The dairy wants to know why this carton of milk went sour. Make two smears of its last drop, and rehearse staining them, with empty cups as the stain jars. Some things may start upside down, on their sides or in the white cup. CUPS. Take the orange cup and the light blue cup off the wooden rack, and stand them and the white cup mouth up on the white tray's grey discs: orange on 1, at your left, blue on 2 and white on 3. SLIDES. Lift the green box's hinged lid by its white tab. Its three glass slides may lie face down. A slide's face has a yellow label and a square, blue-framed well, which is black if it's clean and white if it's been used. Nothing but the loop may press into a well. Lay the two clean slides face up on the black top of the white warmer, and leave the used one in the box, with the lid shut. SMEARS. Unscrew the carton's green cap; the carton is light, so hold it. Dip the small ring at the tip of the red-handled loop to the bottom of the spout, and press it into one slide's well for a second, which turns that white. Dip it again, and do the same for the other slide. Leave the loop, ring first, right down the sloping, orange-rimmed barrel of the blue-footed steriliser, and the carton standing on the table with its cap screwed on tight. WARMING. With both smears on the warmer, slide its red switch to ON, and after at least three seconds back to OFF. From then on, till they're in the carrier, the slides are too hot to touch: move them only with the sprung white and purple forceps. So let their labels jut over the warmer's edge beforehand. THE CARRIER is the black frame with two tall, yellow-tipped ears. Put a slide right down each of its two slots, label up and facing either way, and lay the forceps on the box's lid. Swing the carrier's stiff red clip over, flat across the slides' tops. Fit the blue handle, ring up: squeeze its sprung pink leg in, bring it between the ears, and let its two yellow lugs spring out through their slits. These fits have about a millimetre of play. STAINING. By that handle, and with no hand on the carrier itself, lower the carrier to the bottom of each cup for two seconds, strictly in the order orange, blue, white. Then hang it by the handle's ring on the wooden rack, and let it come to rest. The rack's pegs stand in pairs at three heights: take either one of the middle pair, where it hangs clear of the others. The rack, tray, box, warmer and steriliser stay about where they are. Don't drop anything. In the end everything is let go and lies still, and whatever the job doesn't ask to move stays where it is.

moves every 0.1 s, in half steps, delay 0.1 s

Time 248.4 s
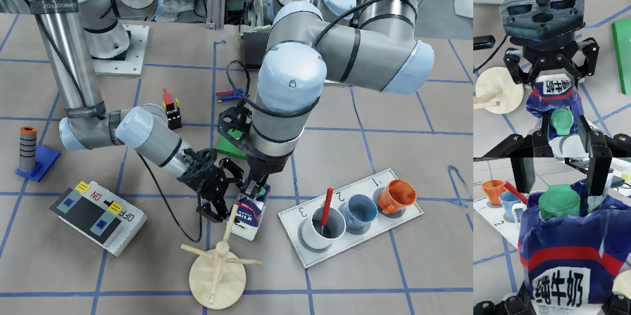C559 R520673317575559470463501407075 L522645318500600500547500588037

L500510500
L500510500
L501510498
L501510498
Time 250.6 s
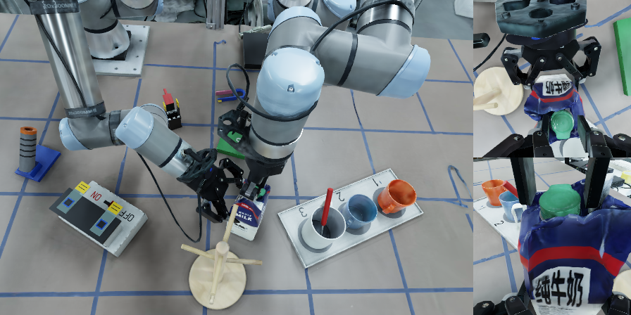C559 R520673317575559470463501407075 L522647318500600500547500588036

hold
L502502501500500500473
L502502501500500500473
L502502501500484500473
L502502501500466500490
L502502501500450500490
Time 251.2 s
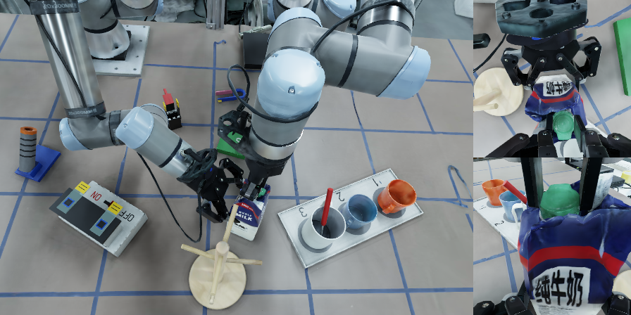C559 R520673317575559470463501407075 L522647318500600500546500589027

L502502501500440500490
L502502501500436500490
L502502501500434500490
L502502501500432500490
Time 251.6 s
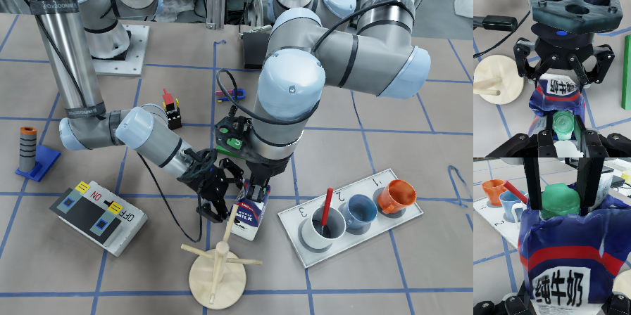C559 R520673317575559470463501407075 L522647318500600499522501598027

L502502501501430498490
L502502501503430499490
L502502501503430499490
L502502501502430501490
